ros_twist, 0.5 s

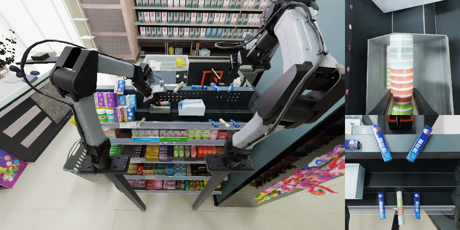R 275 -328 311, 48 -1 -88, -1 -100 0, 98. L 319 53 93, 7 -55 -83, -99 3 -10, 17. Camera -246 -11 559, 71 -2 -71, -2 -100 1

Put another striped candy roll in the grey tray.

right_twist: {linear: {x: 0.000, y: 0.000, z: 0.000}, angular: {x: 0.00, y: 0.00, z: 0.00}}
right_gripper: {position: 0.098}
left_twist: {linear: {x: 0.001, y: -0.001, z: -0.009}, angular: {x: 0.00, y: -0.01, z: 0.01}}
left_gripper: {position: 0.006}
